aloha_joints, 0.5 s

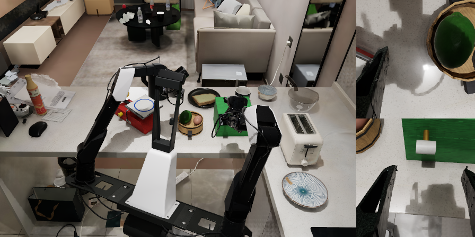R joints 28 74 -44 -16 -8 -7, 372 -189 191, 74 32 -59, 40 -92 1, 54. L joints -48 114 -124 57 42 -38, 431 98 194, 56 7 -82, 12 -99 0, 67. Camera -623 -373 1003, 71 31 -63, 39 -92 -1
[-0.833, 1.991, -2.157, 0.991, 0.735, -0.671, 0.67, 0.494, 1.300, -0.775, -0.278, -0.146, -0.125, 0.53]

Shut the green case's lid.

done
